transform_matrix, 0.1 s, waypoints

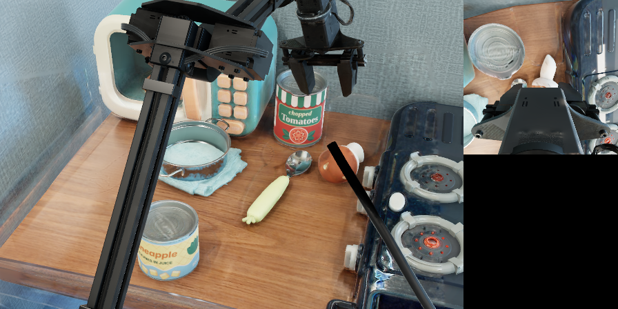R 478 -61 119, 13 -22 -97, -8 -97 21, 44. Camera -222 -189 536, 75 27 -60, 34 -94 0
matrix: 0.989 -0.081 0.128 0.478 -0.051 -0.974 -0.219 -0.061 0.142 0.210 -0.967 0.119; gripper: 0.044

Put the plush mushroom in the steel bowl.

matrix: 0.989 -0.090 0.121 0.480 -0.060 -0.971 -0.232 -0.084 0.138 0.222 -0.965 0.102
